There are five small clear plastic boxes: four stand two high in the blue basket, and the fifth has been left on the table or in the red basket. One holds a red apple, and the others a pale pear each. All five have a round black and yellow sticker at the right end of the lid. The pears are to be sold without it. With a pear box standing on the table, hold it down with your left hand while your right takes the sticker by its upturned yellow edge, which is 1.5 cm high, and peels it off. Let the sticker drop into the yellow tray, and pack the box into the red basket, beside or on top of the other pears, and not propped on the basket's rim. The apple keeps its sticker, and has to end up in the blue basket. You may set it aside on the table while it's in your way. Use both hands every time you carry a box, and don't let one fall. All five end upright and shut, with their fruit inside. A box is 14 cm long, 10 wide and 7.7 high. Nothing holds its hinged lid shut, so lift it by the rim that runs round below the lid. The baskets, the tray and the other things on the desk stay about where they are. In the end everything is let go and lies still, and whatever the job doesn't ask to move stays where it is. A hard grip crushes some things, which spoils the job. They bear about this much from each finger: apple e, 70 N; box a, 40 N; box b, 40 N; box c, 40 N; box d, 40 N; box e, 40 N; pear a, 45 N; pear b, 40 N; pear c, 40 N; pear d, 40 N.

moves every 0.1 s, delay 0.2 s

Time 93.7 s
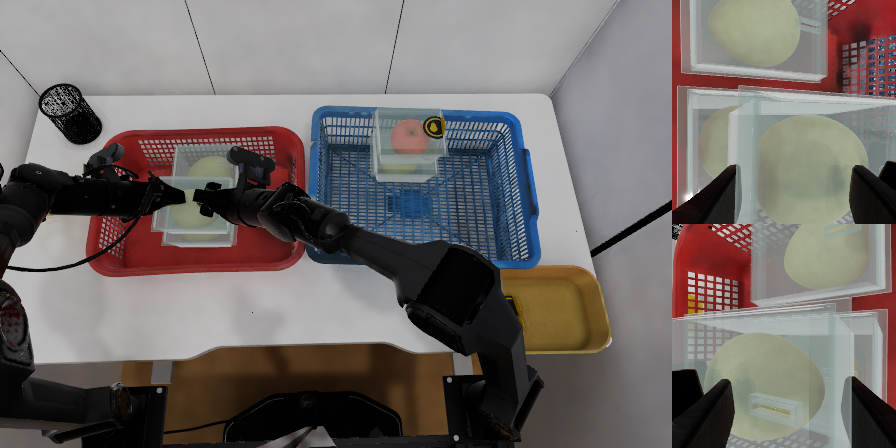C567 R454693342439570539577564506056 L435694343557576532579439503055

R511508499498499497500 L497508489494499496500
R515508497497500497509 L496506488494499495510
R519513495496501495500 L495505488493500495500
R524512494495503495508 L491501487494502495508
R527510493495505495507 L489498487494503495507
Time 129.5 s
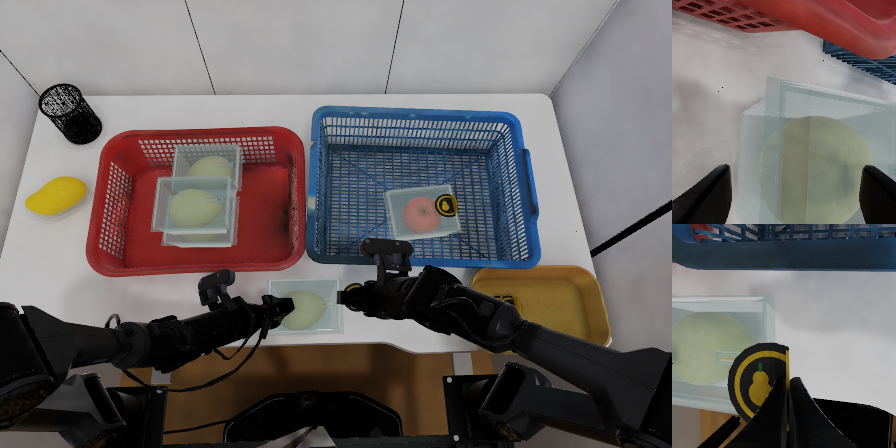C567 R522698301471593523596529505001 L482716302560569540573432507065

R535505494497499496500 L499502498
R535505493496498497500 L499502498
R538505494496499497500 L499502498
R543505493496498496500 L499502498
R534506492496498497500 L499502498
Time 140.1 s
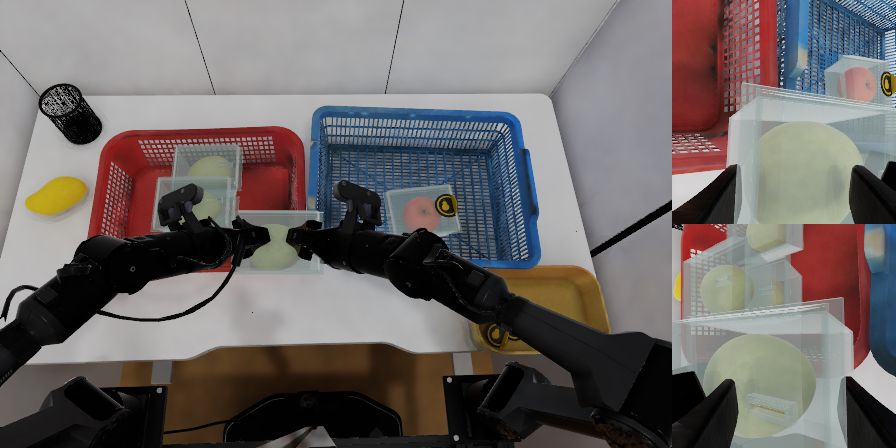C567 R493673320438568539575566504052 L474674321556571542578438502054

R478498527495499498500 L487501525492502498500
R479499525495498498500 L488502522492502498500
R479500525494498498500 L488503522492502498500
R478501526494498498500 L487504523491503498500
R479501524494498498500 L488504521491503498500
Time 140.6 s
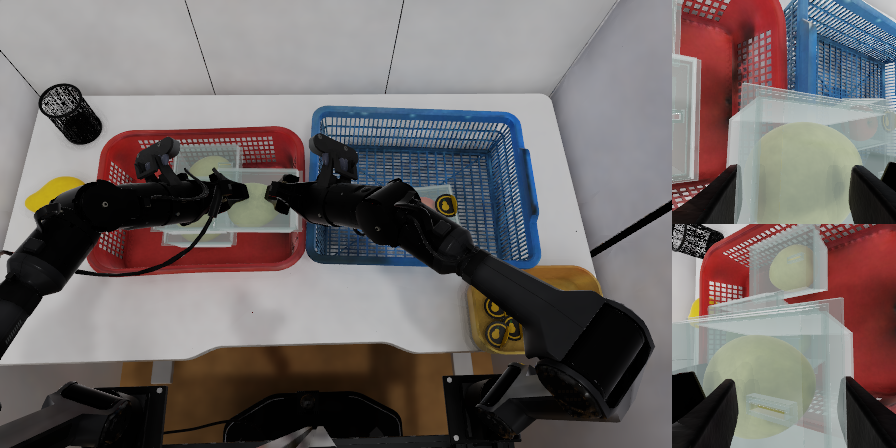C567 R484668337438567540575566505052 L464669338555571544578438502054

R479501524494498498500 L488504521491504498500
R479501524494498498500 L488504522491504498500
R481502522494498498500 L489505520491504497500
R479505523494498498500 L488508520491504497500
R477508523494498497500 L486511521491504497500
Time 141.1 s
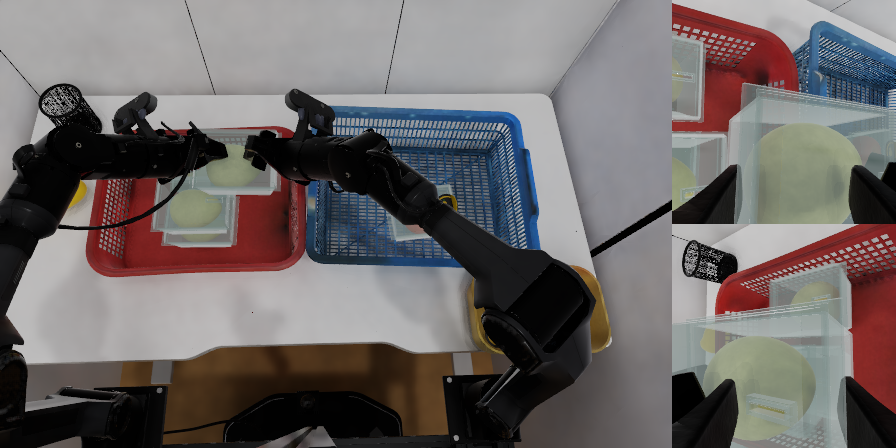C567 R476664351438567541574567504052 L457665352554571544579438502054

R481509518494498497500 L489513515492504497500
R480515516495498497500 L488518514492504497500
R478520517495498497500 L486524514492504497500
R481520511495498497500 L490523509492504497500
R481527508494498497500 L489530505492504497500
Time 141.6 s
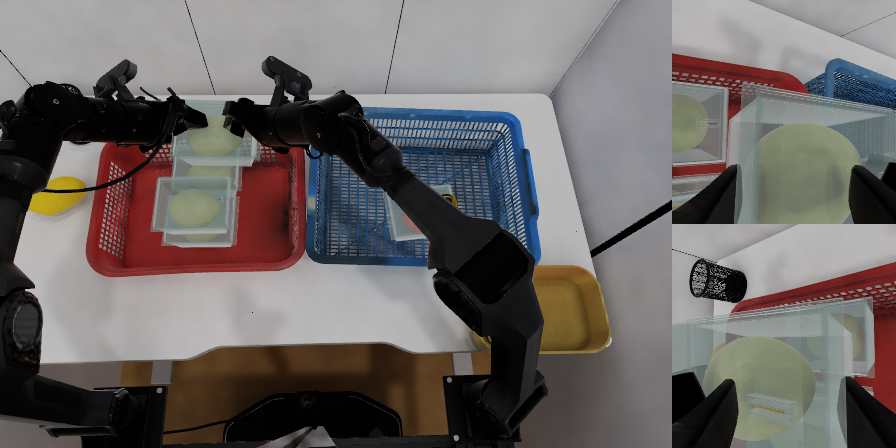C567 R466665365438567540574567504052 L446666366554572544579439503054

R480532507494498497500 L488535504492504497500
R481531504495498497500 L489534501493505497500
R483536502495498497500 L490539499493505497500
R483539501496498497500 L490543498494505497500
R485538500497498497500 L491541496494504497500
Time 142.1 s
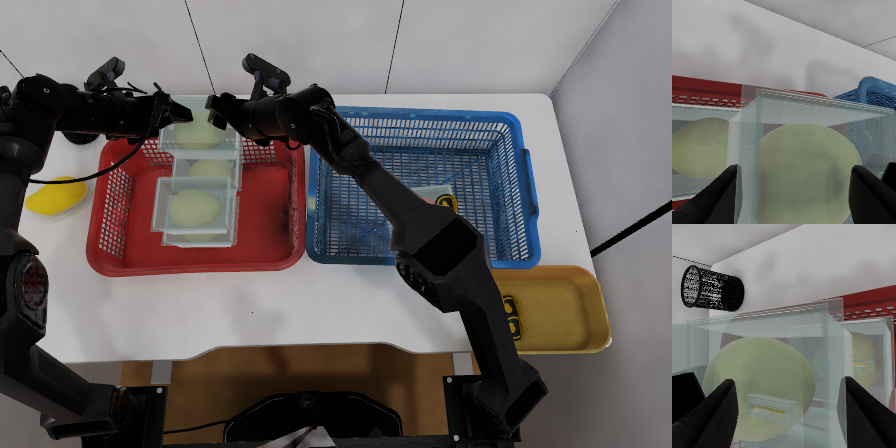C567 R458674371438568539574567503052 L439675372554573543579439504054

R487542499497497497500 L492545494494503497500
R490545498497497497500 L492548493494503496500
R494535496498497497500 L496538492495503496500
R499531495497496497500 L499533489495502496500
R502528495497495497500 L500530488495501497500
